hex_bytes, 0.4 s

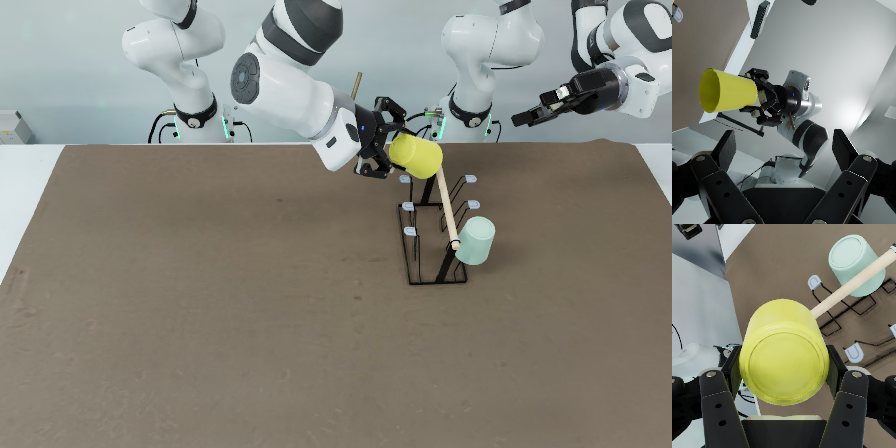R 136 585 598, 76 61 23, -29 63 -72, 62. L 341 506 618, -93 5 -35, 12 -89 -44, 87. Camera 880, 1 81 59, 100 -1 0

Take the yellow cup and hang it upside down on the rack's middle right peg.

80B86291C3D755478FBF38087FC80A8058057F8000
